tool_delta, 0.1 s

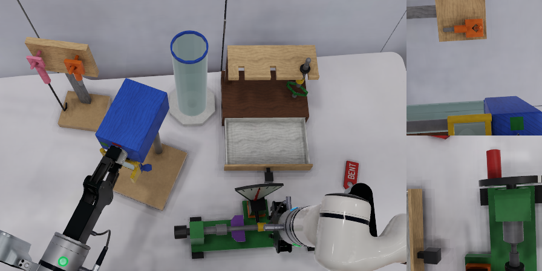R 135 835 170, -9 98 20, 6 21 -98, 26. L -141 656 240, 37 0 93, 0 -100 0, 29. Camera 914, 0 92 39, 100 0 0

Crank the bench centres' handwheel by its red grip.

R507497480500496500502 L500499475500500500501
